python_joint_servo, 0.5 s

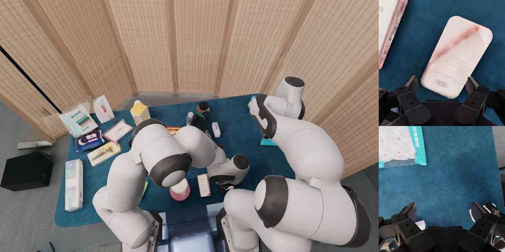R joints -14 -25 -6 -146 -3 121 37, 374 -391 284, -1 0 -100, -99 17 0, 85. L joints -43 25 -23 -135 22 157 -162, 176 -218 26, -1 0 -100, 53 -85 -1, 75. Camera -126 16 1117, 54 -3 -84, -5 -100 0
right.servo_j([-0.252, -0.441, -0.097, -2.553, -0.054, 2.112, 0.643])
right.gripper.move(0.085)
left.servo_j([-0.756, 0.432, -0.395, -2.364, 0.387, 2.732, -2.820])
left.gripper.move(0.075)

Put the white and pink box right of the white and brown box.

left.servo_j([-0.843, 0.450, -0.310, -2.359, 0.349, 2.766, -2.795])
left.gripper.move(0.036)
